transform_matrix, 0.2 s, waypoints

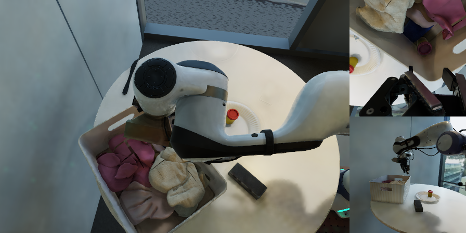R 701 -102 209, 6 -33 -94, 99 -12 11, 55. Camera 629 255 865, 4 -46 -88, -100 -8 0
matrix: 0.151 0.987 0.063 0.701 0.935 -0.122 -0.332 -0.102 -0.320 0.109 -0.941 0.209; gripper: 0.055

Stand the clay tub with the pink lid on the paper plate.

matrix: 0.088 0.995 -0.044 0.735 0.880 -0.098 -0.465 -0.111 -0.467 0.003 -0.884 0.136
